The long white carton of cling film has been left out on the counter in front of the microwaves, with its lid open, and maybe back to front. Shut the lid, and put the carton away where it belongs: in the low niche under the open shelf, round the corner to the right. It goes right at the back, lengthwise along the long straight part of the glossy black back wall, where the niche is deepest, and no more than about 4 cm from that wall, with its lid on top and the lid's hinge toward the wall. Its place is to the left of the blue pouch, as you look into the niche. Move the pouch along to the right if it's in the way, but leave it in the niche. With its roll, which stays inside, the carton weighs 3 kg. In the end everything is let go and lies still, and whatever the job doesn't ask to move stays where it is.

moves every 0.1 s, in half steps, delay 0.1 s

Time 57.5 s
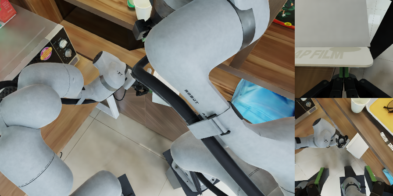C565 R507613354483590539590498543074e577617245 L508749378568573491477510403000e421630301

L505490504
L504494506
L504498506
L500500504
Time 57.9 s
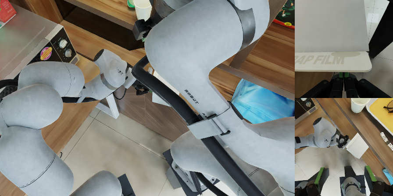C565 R507613354483590539590498543074e577617245 L509747378566574490475510404000e423628301

hold
hold
L500504500
L500504500
L502504501
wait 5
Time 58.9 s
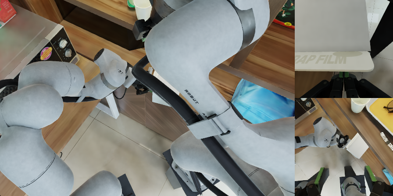C565 R507613354483590539590498543074e577617245 L509747378566574490475509404000e423628301

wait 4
L504506500
L510512498
L515510495
L522506494
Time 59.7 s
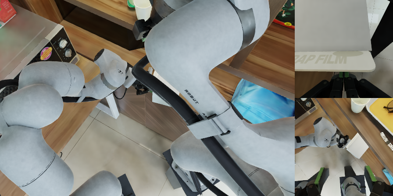C565 R507613354483590539590498543074e577617245 L509748378566574490475509404000e422629301

L527502492
L534500490
L540498486499500502500
L548496483
L552496480497502503500
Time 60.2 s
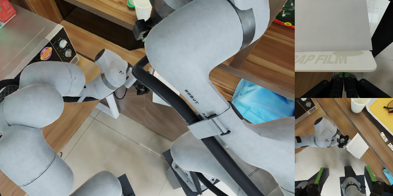C565 R507613354483590539590498543074e577617245 L510748378566574490475509404000e423629302

L552496478
L553496477
L551498476497502503500
L549498475496502505500
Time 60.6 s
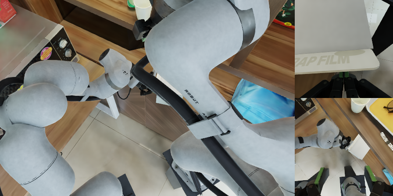C565 R507613354483590539590498543074e577617245 L514748377565575488474508404000e425629303

L552498474496504505500
L555498473496504505500
L555498471495504507500
L555498471495504507500
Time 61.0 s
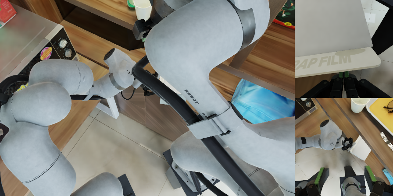C565 R507613354483590539590498543074e577617245 L519748375564575486473506404000e428629304

L555500471495504507500
L558500470495504507500
L560500471495504507500
L564498470496504505500
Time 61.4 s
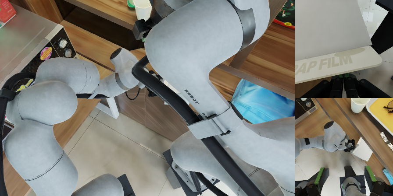C565 R507613354483590539590498543074e577617245 L524748374562577484471504404000e432629305

L566496471
L565496473497500501500
L564496477
L565496479500496500500
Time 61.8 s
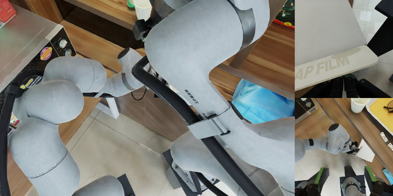C565 R507613354483590539590498543074e577617245 L531748371561577482470502405000e436629307

L566496482501494498500
L570496483502494496500
L572496484502494496500
L573496485500492496500
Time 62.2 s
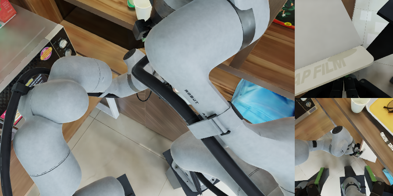C565 R507613354483590539590498543074e577617245 L537748370560578483471502404000e439629307

L575496486500492494500
L576496488499492493500
L576494490499492493500
L577494493499492491500
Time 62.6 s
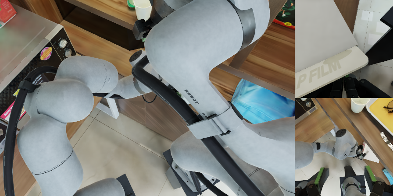C565 R507613354483590539590498543074e577617245 L543748369560578485472503404000e442629308

L577494497499492491500
L578494500499490491500
L579494502499490491500
L578494504499490491500
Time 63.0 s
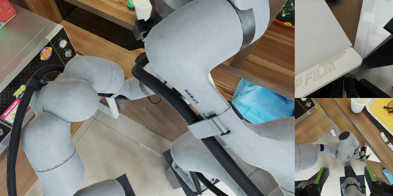C565 R507613354483590539590498543074e577617245 L550747368561578486474503404000e445630310

L578494506499490491500
L577496508499490491500
L575496512501490492500
L574496514500490494500
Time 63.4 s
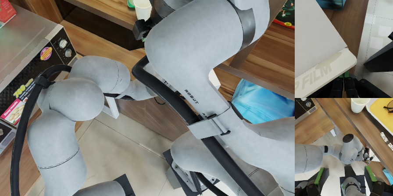C565 R507613354483590539590498543074e577617245 L559747369563577487476504403000e449632311

L576496516500490494500
L575494518500490494500
L574494520501490492500
L571496523501488492500
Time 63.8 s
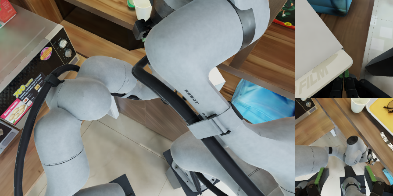C565 R507613354483590539590498543074e577617245 L565747369563577488477504403000e453634312

L570496525501486492500
L569498527499482491500
L568498528499482491500
L569498531500480494500
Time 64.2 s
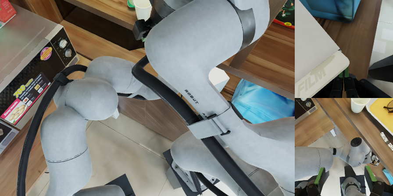C565 R507613354483590539590498543074e577617245 L572747371564576490480504402000e457636314

L569498531500480494500e551522508
L569498533500480494500
L500500500500500500500
L500500500500500500500
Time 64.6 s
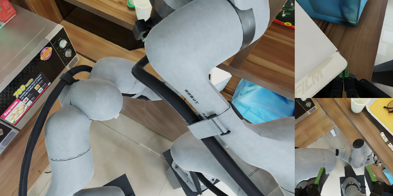C565 R507613354483590539590498543074e577617245 L577747372565576492484503401000e460637314

L481500494
L481500494
L481500494
L482500492
L483500493
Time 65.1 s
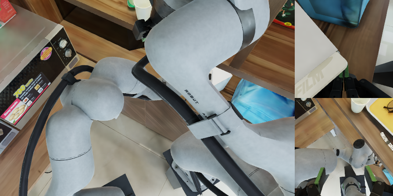C565 R507613354483590539590498543074e577617245 L576747372565576492484503401000e461637314

L486498492
L490496494
L494496493
L498496495
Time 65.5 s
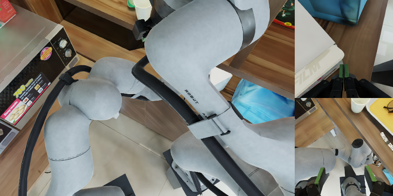C565 R507613354483590539590498543074e577617245 L575747371565575491484503401000e459637314

L499496497
hold
hold
hold
